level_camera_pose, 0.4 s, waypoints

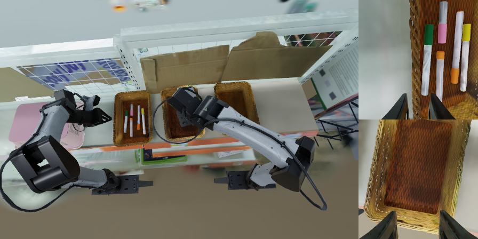R 17 644 261, -15 90 40, 95 2 31, 40. L -363 748 280, 43 87 24, 89 -46 8, 21. Camera 846, -3 94 34, 100 3 0
R504661315485590540595502531040 L409687320543587524589454508021

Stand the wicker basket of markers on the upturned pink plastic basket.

L415701324542587524589455509034
